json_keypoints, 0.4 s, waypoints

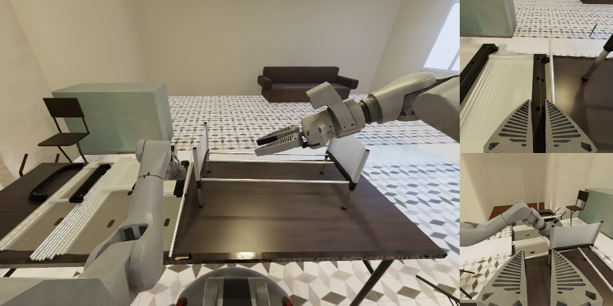R 218 -63 355, 17 87 -45, 98 -20 0, 50. L 474 265 48, 67 7 -74, 9 -100 -1, 24. Base. Camera -236 27 596, 87 0 -50, 0 -100 1
{"right": {"points": [197.1, -167.7, 409.6, 183.7, -56.0, 355.2, 252.4, -69.7, 355.3]}, "left": {"points": [393.8, 257.2, 137.1, 476.2, 243.4, 48.2, 472.1, 287.4, 48.4]}, "base": [0.0, 0.0, 0.000]}

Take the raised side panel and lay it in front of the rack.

{"right": {"points": [197.3, -167.4, 409.7, 184.1, -55.7, 355.3, 252.4, -69.3, 355.3]}, "left": {"points": [389.5, 256.2, 154.1, 470.1, 253.9, 64.7, 468.2, 273.8, 64.7]}}
